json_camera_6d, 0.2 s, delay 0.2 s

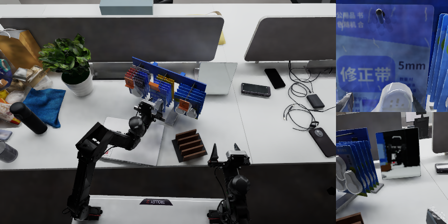R 239 142 860, -5 -85 53, 99 3 14, 88. L -58 -50 1031, 43 -80 42, 90 37 -22, 57. Camera 987, 1 -54 -84
{"right": {"position": [0.239, 0.142, 0.860], "rotation": [0.133, -0.531, -0.837, 0.990, 0.033, 0.137], "gripper": 0.088}, "left": {"position": [-0.058, -0.050, 1.031], "rotation": [-0.018, -0.475, -0.880, 0.903, 0.370, -0.218], "gripper": 0.057}}

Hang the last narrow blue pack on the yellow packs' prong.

{"right": {"position": [0.239, 0.142, 0.860], "rotation": [0.132, -0.531, -0.837, 0.990, 0.032, 0.136], "gripper": 0.088}, "left": {"position": [-0.057, -0.049, 1.033], "rotation": [-0.016, -0.478, -0.878, 0.901, 0.373, -0.220], "gripper": 0.088}}
